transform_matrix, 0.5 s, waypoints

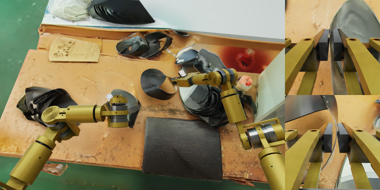R 726 -118 125, 45 35 -82, 62 -79 1, 8. L 524 201 143, 35 22 -91, 62 -78 5, 6. Camera 58 15 1179, 47 3 -88, 10 -100 2
right matrix: 0.643 0.617 0.454 0.726 0.511 -0.787 0.346 -0.118 0.570 0.010 -0.821 0.125; gripper: 0.008
left matrix: 0.702 0.619 0.352 0.524 0.579 -0.784 0.222 0.201 0.414 0.048 -0.909 0.143; gripper: 0.006

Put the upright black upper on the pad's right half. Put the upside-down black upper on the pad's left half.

right matrix: 0.292 0.932 0.212 0.577 0.769 -0.361 0.527 -0.214 0.568 0.009 -0.823 0.131; gripper: 0.000
left matrix: 0.868 0.272 0.415 0.443 0.267 -0.961 0.070 0.151 0.417 0.050 -0.907 0.146; gripper: 0.000
